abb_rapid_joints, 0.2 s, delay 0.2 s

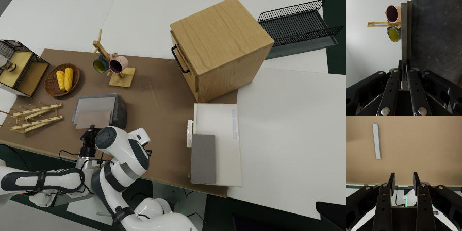R joints 66 -63 -44 -155 -37 98 49, 292 -304 150, -2 1 -100, 2 -100 -1, 34. L joints -58 9 -20 -142 95 91 -61, 376 22 128, 98 18 -1, -1 0 -100, 9. Camera 255 -583 921, 30 20 -93, 20 -97 -15
T_ROB_R: MoveAbsJ [66.5,-63.1,-44.0,-155.0,-36.7,97.6,49.2], vmax, fine, tool0;
T_ROB_R: g_MoveTo 34.1;
T_ROB_L: MoveAbsJ [-58.2,9.5,-19.6,-142.3,95.4,90.7,-60.6], vmax, fine, tool0;
T_ROB_L: g_MoveTo 9.2;

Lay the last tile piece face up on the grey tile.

T_ROB_R: MoveAbsJ [66.0,-61.2,-43.1,-155.6,-36.5,99.9,50.4], vmax, fine, tool0;
T_ROB_R: g_MoveTo 33.9;
T_ROB_L: MoveAbsJ [-58.5,9.7,-19.3,-141.9,95.5,90.1,-60.6], vmax, fine, tool0;
T_ROB_L: g_MoveTo 0.4;
